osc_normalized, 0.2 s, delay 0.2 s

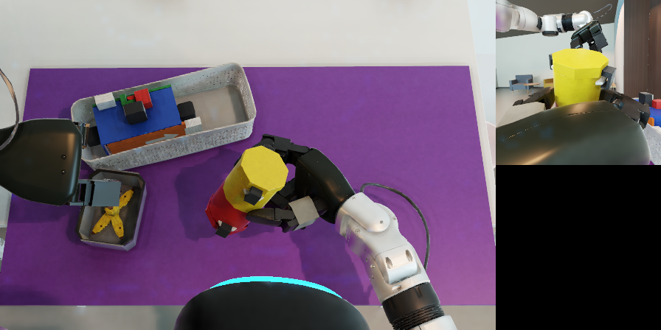R 268 38 133, -28 91 31, 95 31 -4, 54, tips -32 50 137, -33 114 128, -56 41 57. L 246 228 178, 25 -8 -97, -21 -98 2, 71, tips 10 42 133, 9 125 137, 44 42 57. Camera 13 6 855, 37 4 -93, 8 -100 -1

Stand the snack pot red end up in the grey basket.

[-0.004, -0.042, 0.106, 0.277, 0.164, -0.017, 0.78, 0.000, 0.000, 0.000, 0.000, 0.000, 0.000, 0.000, 0.000, 0.000, 0.000, 0.000, 0.000, 0.000, 0.000, 0.000, -0.63, 0.000, 0.000, 0.000, 0.000, 0.000, 0.000, 0.000, 0.000, 0.000]
